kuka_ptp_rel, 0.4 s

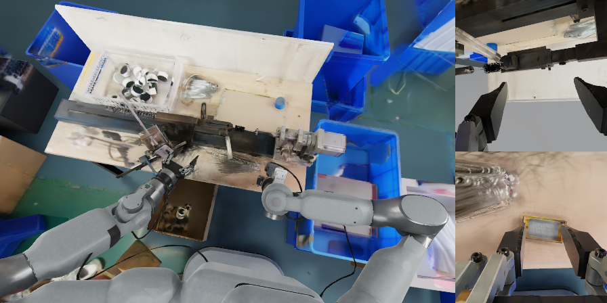R joints 20 56 -75 120 140 8 76, 417 -43 51, 39 1 -92, -5 -100 -3, 37. L joints 39 19 28 -137 96 11 16, 429 268 203, 85 -31 -42, 34 94 0, 63. Camera 160 77 1046, 33 6 -94, 17 -98 0

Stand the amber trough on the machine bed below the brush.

R: PTP_REL {A1 -2.09, A2 -7.66, A3 -18.58, A4 9.56, A5 -38.46, A6 8.72, A7 -8.75}
R: GRIP(77.5)
L: GRIP(63.2)
